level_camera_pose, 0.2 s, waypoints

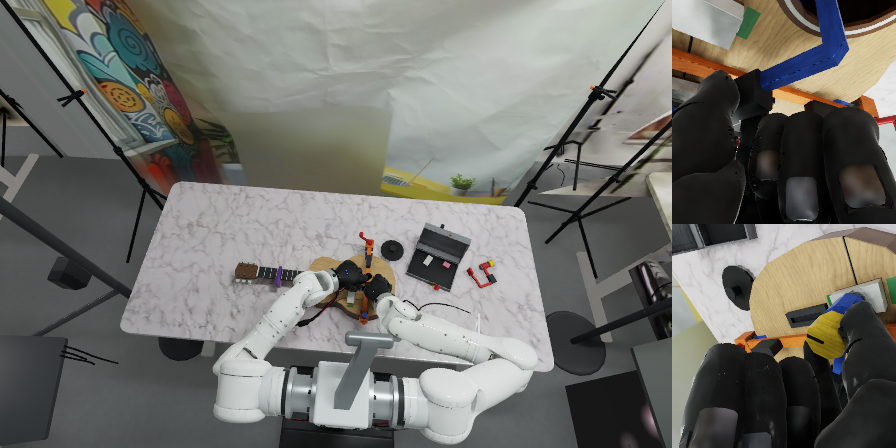R 156 1266 439, 0 100 -1, 30 -1 -95, 24, tips 19 -136 208, 31 -154 192, 12 -122 113, 25 -126 115, 25 -115 98. L 89 1294 483, 40 87 -31, 57 3 82, 15, tips -8 154 187, 1 165 190, -9 130 109, -4 126 98, 9 126 85. Camera 1416, 0 87 50, 100 0 0
R539817360500600499530499405024t500500500i500500500m500500500r500500500l500500500 L522824371540587469557503582015t500500500i500500500m500500500r500500500l500500500

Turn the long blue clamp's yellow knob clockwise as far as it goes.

R539817359500600499517499401000 L522824371540586470556504583000t499501500i499501501
